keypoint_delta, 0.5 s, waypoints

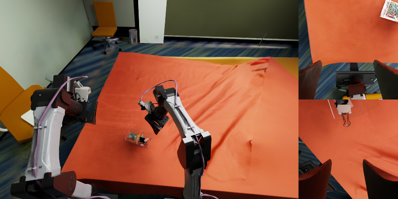R 52 649 403, -31 95 -1, 56 19 80, 52. L -296 524 367, 3 89 46, 100 -1 -5, 87. Camera 823, 0 72 70, 100 -1 0

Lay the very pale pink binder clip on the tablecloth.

R465525524509495480485499482
